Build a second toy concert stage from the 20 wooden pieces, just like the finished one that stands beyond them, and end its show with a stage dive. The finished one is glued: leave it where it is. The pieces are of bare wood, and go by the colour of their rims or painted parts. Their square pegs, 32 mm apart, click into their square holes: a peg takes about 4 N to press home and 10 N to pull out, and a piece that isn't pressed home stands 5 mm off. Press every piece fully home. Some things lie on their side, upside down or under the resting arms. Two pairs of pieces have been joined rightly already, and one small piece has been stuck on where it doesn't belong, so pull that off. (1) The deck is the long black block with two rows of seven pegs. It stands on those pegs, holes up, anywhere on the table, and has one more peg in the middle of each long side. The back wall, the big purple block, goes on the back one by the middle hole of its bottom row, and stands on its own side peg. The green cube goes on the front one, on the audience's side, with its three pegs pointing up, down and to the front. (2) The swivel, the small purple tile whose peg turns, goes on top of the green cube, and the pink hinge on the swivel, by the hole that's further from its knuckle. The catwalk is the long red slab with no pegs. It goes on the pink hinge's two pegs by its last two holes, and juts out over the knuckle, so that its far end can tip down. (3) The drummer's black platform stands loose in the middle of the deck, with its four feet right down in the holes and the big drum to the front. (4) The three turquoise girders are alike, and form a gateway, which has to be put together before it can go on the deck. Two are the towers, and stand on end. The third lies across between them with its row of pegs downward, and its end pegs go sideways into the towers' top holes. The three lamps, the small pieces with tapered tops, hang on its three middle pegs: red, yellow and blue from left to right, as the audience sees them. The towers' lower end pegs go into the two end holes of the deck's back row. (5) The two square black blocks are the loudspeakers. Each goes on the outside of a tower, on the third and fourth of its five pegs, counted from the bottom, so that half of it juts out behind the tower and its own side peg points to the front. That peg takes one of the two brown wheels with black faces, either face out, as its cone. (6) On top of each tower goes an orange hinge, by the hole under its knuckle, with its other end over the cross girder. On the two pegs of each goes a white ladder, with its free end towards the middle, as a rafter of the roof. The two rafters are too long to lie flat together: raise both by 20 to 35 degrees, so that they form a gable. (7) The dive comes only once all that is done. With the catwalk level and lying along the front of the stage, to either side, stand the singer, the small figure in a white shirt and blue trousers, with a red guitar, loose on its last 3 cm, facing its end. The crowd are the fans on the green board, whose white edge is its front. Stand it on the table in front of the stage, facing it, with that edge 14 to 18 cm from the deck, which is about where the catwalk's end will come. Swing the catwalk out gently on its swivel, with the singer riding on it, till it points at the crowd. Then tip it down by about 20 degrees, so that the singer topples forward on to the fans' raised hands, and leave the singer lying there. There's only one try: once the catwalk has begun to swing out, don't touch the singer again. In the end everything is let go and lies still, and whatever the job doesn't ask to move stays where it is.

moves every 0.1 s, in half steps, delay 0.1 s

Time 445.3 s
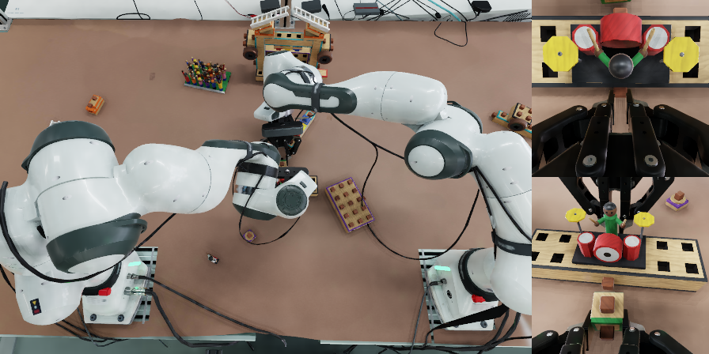C571 R507755350506576435400501491032e591657326 L508757321500597526600500500014e429610283

L500500500500500500486
L500500500500500500486
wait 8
R498498494
R500496488502500504490
R500494484504498506490
R500492482504498508490
R504492482502498506490
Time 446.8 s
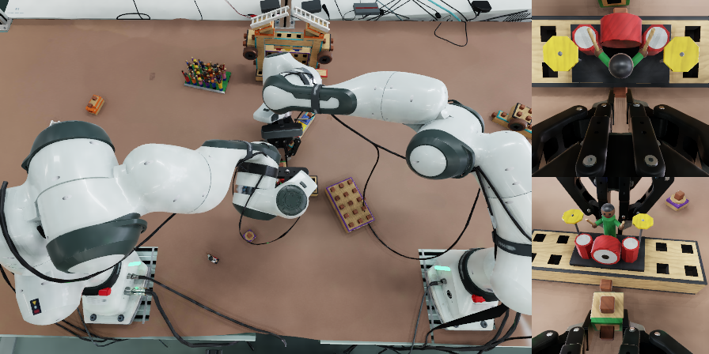C571 R506755349506577437401500490032e591655326 L508757321500597526600500500014e429610283

R506494484
R504496488
R502500490498502506490
R498500492498502506490
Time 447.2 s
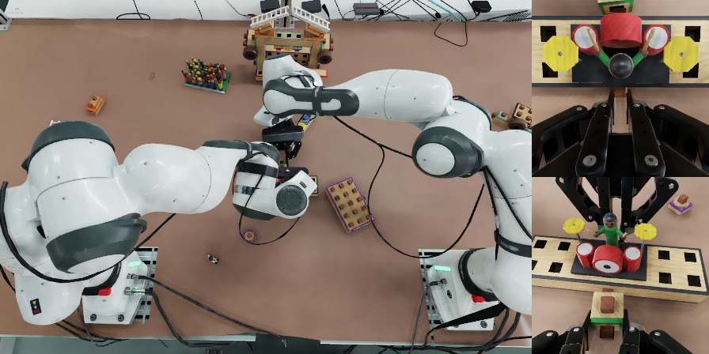C571 R507754347507578438401501489032e592651326 L508757321500597526600500500014e429610283

R498500492498502506490
R496498492498500506490
R496498492496500506490
R496498492496500506490
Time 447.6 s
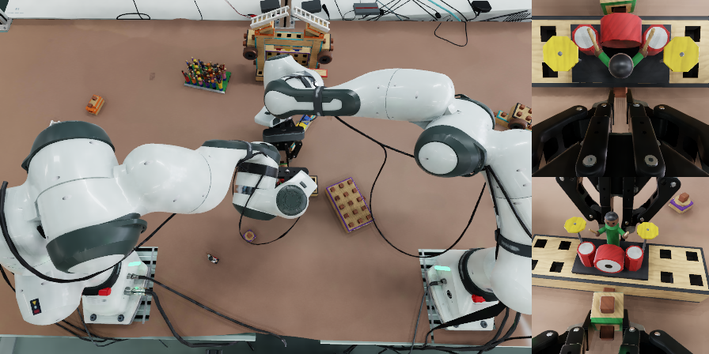C571 R507755347507579438401500490032e593650326 L508757321500597526600500500014e429610283

R496498492496500506490
R494498492496500506490
R494496492
R494496494
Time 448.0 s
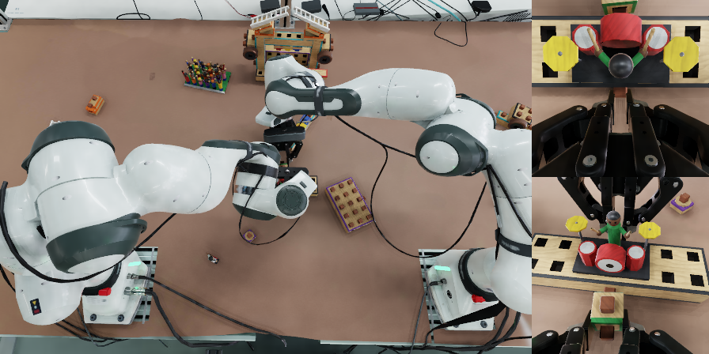C571 R508755347506578438401499489032e593650326 L508757321500597526600500500014e429610283

R494496494
R494496494
R494498494
R496498494
